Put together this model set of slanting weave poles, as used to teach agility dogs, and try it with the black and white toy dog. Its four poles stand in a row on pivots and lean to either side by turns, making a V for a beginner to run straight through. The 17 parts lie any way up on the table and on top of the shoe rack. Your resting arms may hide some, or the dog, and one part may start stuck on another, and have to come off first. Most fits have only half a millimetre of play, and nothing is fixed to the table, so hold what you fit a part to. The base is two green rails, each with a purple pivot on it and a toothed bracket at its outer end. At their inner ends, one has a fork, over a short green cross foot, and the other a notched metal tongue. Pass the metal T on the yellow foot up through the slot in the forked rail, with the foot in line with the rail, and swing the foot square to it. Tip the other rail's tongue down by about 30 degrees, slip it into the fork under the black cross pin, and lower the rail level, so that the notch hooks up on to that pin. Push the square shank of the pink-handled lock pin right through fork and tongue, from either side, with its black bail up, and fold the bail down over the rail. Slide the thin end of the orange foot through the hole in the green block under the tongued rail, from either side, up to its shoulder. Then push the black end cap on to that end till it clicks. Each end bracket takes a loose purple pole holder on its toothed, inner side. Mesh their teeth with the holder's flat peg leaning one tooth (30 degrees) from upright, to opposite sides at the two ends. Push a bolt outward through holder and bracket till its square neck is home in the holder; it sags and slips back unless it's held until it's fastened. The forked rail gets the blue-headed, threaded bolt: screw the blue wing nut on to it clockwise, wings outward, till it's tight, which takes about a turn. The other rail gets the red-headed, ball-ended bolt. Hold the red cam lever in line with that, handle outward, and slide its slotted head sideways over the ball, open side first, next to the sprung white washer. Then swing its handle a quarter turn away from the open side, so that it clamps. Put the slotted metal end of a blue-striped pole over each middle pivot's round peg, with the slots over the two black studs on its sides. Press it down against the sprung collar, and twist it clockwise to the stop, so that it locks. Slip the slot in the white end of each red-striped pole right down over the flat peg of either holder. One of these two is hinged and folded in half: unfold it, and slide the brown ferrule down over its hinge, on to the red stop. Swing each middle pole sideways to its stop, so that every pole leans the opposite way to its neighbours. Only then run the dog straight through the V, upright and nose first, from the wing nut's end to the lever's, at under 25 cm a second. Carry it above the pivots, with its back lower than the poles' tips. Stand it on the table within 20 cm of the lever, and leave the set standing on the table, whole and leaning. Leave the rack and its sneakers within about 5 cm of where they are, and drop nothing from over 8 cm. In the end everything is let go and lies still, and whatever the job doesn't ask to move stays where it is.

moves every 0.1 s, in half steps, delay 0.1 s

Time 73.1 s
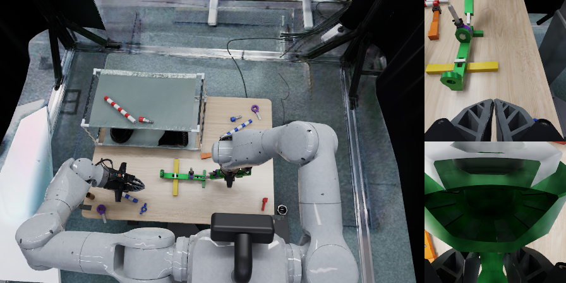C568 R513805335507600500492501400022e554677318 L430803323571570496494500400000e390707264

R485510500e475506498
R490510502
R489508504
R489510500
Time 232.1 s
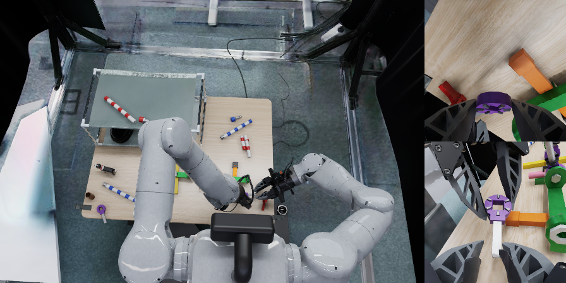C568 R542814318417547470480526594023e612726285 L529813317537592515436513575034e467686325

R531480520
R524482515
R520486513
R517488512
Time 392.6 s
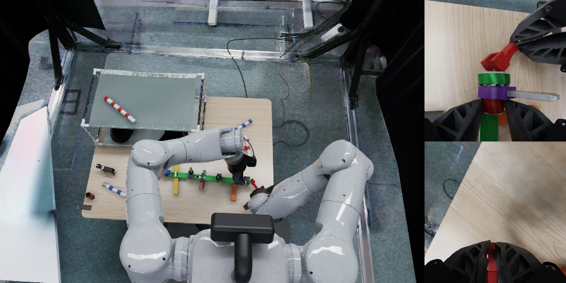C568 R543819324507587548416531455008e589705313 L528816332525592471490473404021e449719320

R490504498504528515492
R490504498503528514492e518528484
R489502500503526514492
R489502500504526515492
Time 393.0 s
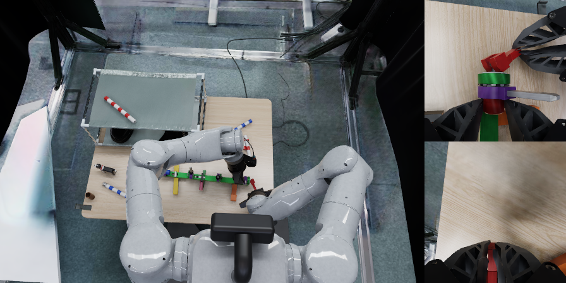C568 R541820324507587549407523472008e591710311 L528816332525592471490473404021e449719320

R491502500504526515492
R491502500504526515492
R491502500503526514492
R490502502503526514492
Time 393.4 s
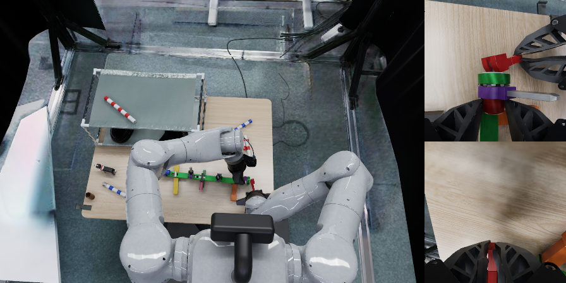C568 R539820323507587549401514490008e592715308 L528816332525592471490473404021e449719320

R490502502504528515492
R490502502505526513492
R491502500503524512492
R495500502501516507492
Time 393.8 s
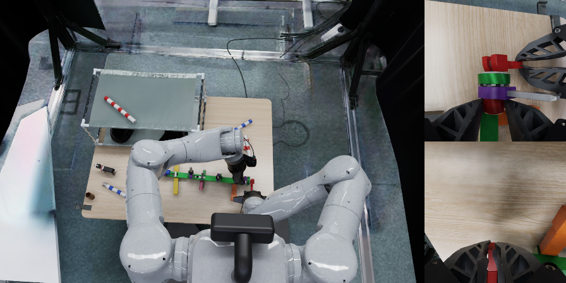C568 R537820323508586550400504508008e593718307 L528816332525592471490473404021e449719320

R499500502501506503492
hold
hold
hold
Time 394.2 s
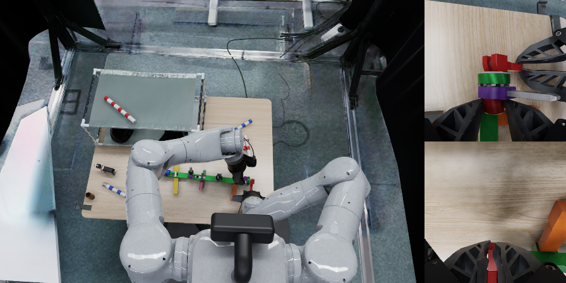C568 R536820323508586550401503511008e593719306 L528816332525592471490473404021e449719320

hold
hold
R500500500
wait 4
R502500501498500499514
R502500501498500499514
R500500500500500500511
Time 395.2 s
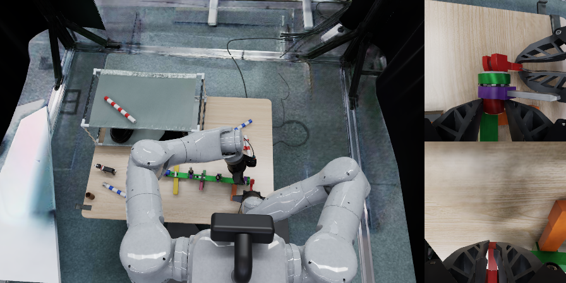C568 R537820324508586551401503511019e593719306 L528816332525592471490473404021e449719320

hold
R498502495
R500502496
R498502495
R500502496
R500502496
R498502495
R498502495
R500502496
R500502496
R500502496
R498502495
R498502495
R500502496
R500502496
R500502496
R500502496
R499490493
R498480490
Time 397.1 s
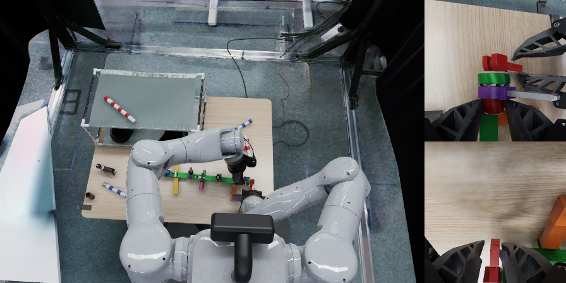C568 R536819323508586551401503511021e593719306 L528816332525592471490473404021e449719320

R497468486
R497460481
R497474488
R497490497e492490508
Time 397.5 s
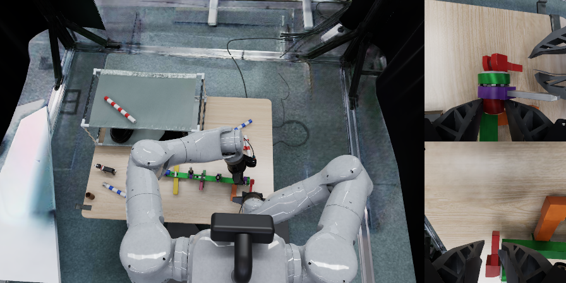C568 R536814320508586550401503511021e594717307 L528816332525592471490473404021e449719320

Re493494506
hold
hold
hold
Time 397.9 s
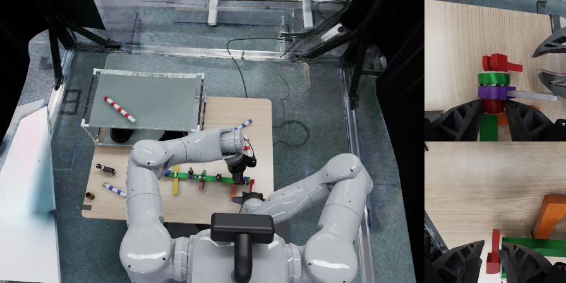C568 R536813320508586550401503511021e593716307 L528816332525592471490473404021e449719320

L500500500500500500516
L500500500500500500516
L498500499500500500512
hold
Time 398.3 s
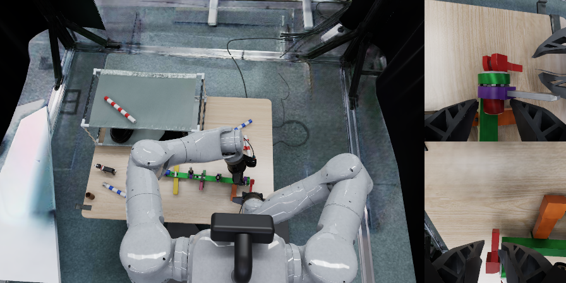C568 R536813320508586550401503511021e593716308 L528816332525592471490473404035e449719320

hold
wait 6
L494476508
L486452516
L484436521
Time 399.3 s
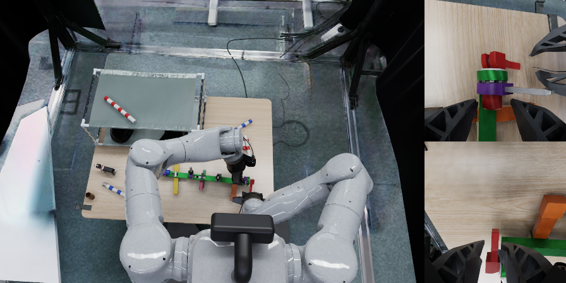C568 R536813320508586550401503511021e593716308 L526812333525592471490473404035e446716320

L485436520
L472434505509498500500
L455430493516494498500
L448446475515496496500
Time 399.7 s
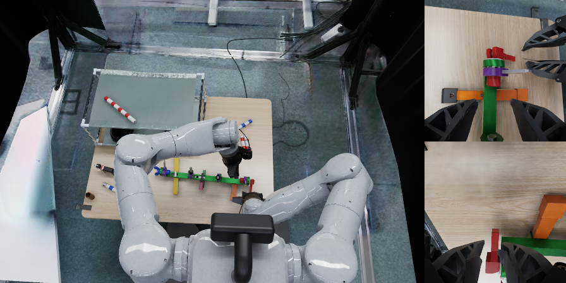C568 R536813320508586550401503511021e593716308 L519799335525594477493478403035e436710319

L446462470518496495500
L443474466517496496500
L442484464515496496500e420480452
L440494463515496496500e427480448
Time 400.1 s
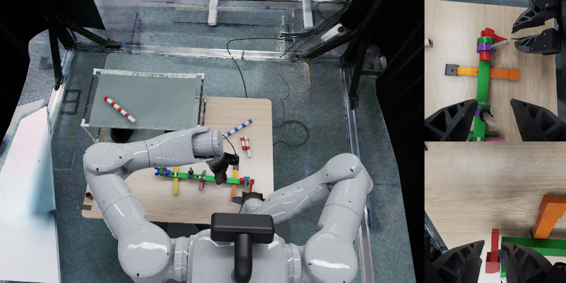C568 R536813320508586550401503511021e593716308 L508793330529595491496491400035e419706311

L438500462514498497500
L461500474509498500500
L470500478507498499500
L469502480507498499500
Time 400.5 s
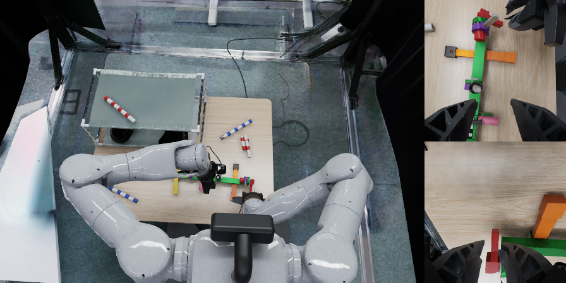C568 R536813320508586550401503511021e593716308 L499793326530595500498500400035e408704302

L468504479505498498500
L475502482505500498500e477484477
L480502487e484482482
L483500488502500501500
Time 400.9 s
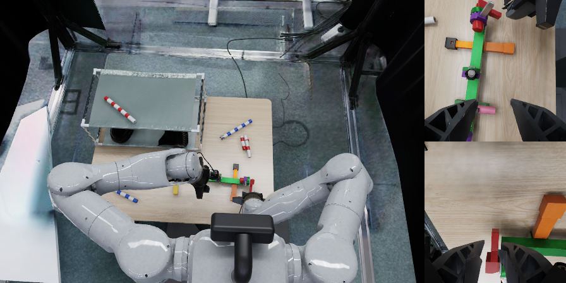C568 R536813320508586550401503511021e593716308 L493793323531595503499504400035e403702296

L488500493504498500500
L491502492
L489502491
L488502493502500501500
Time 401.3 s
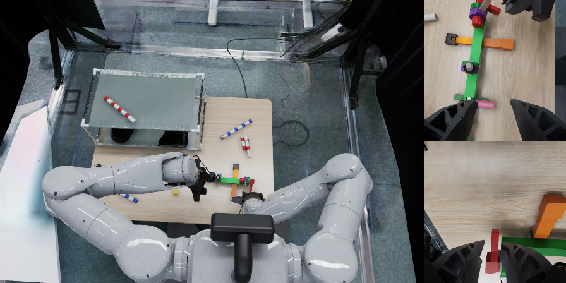C568 R536813320508586550401503511021e593716308 L491793322531595506500506400035e401701294

L490502493
L494502493e496486498
L497502497e499486502
hold
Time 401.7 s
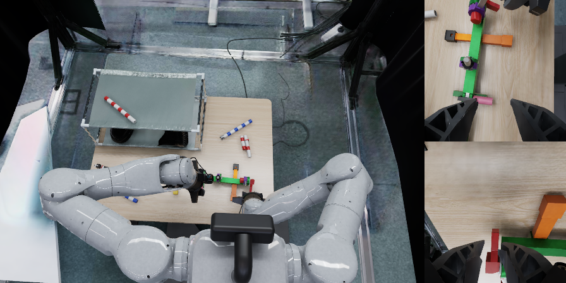C568 R536813320508586550401503511021e593716308 L489793321531595507501507400035e400700292

hold
hold
hold
R521458503500502500500
R542416503
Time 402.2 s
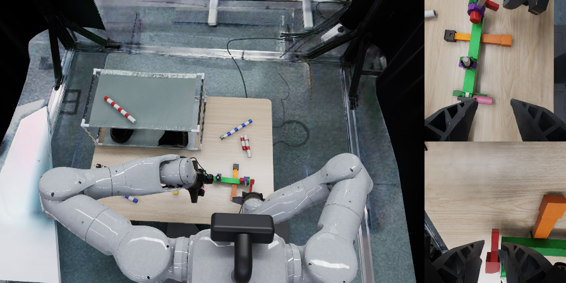C568 R537811320508586550401503511021e595713307 L489793321531595507500507400035e400700293

R531426533501514507500
R506458561501522513500
R494478563501520513500
R490494563501520512500
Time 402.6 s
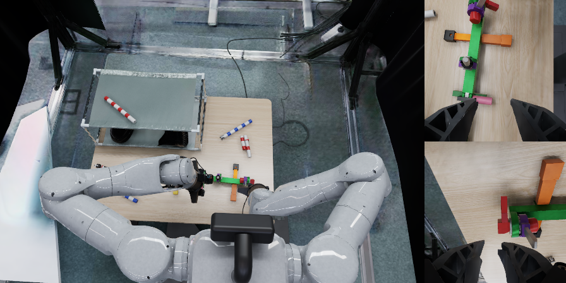C568 R540800328507587549402496522021e602707305 L489793321531595507500507400035e400700293

R480508566501524513500e486510507
R477514562501522513500e483516510
R477514562501522513500
R476516564500524515500
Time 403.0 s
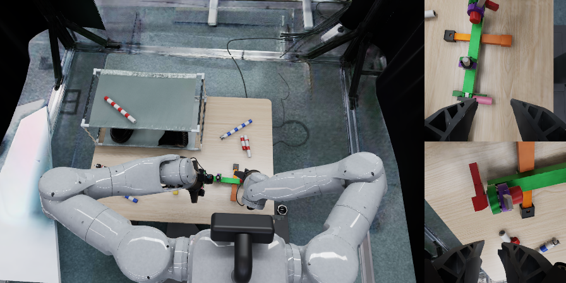C568 R536802340506588548408487536021e600709306 L489793321531595507500507400035e400700293

R476514564501522513500
R477516562499522513500
R476518564498524514500
R478516560500522515500
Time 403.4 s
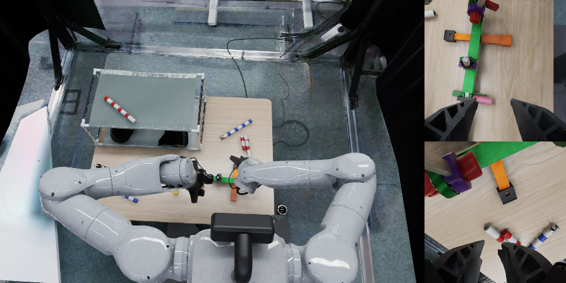C568 R531805354505588547417478551021e595714307 L489793321531595507500507400035e400700293

R478516560501522513500
R475518561498524514500
R476516559498522514500
R478516560499522513500
